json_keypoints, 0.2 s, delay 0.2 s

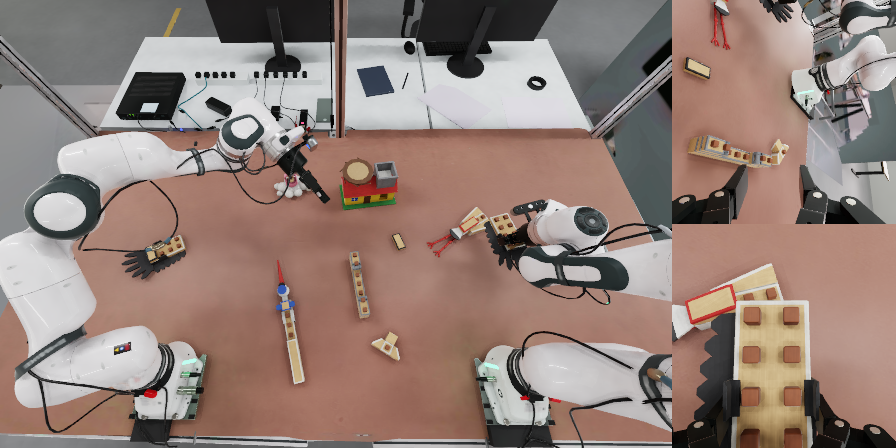R 405 -588 127, 30 -6 -95, 24 -96 13, 71. L 453 44 301, -60 -66 -46, -52 -12 85, 46. Camera 1 -1 1046, 44 1 -90, 1 -100 -1
{"right": {"points": [368.3, -580.9, 240.6, 394.0, -544.1, 120.4, 415.6, -631.7, 132.7]}, "left": {"points": [524.3, 123.7, 356.0, 435.5, 40.6, 329.2, 470.1, 48.3, 273.0]}}

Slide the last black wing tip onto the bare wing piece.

{"right": {"points": [355.3, -720.8, 186.8, 391.9, -704.1, 70.9, 383.6, -754.9, 72.4]}, "left": {"points": [524.3, 123.7, 356.2, 435.4, 40.7, 329.6, 470.2, 48.4, 273.1]}}
